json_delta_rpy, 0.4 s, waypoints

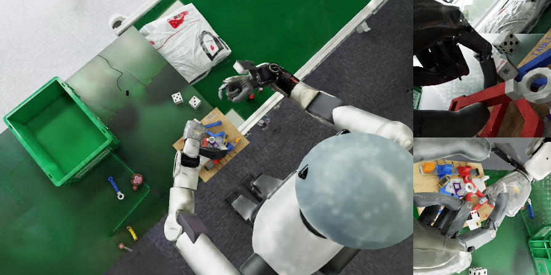R 434 -110 266, -47 87 15, 83 49 -26, 39, tips 94 96 105, 39 149 136, 15 103 70, -4 109 76, -20 105 68. L 419 53 79, 12 11 -99, -53 85 3, 12, tips 91 -112 95, 40 -131 129, 15 -102 70, -3 -112 70, -17 -107 70. Camera 246 168 1236, 14 -12 -98, -68 -73 -1

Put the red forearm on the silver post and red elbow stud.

{"right": {"grip": 0.48, "thumb": {"thumb_x": -0.3, "thumb_y": 0.8, "thumb_z": 0.0}, "index": {"index_x": 0.0, "index_y": -0.4, "index_z": -0.1}}, "left": {"position": {"x": -0.2, "y": -1.6, "z": -5.3}, "rotation": {"roll": 1.4, "pitch": 0.1, "yaw": 1.0}, "grip": 0.00, "thumb": {"thumb_x": 0.1, "thumb_y": 0.1, "thumb_z": 0.0}, "index": {"index_x": 0.0, "index_y": -0.1, "index_z": 0.1}, "middle": {"middle_x": 0.0, "middle_y": 0.0, "middle_z": 0.1}}}
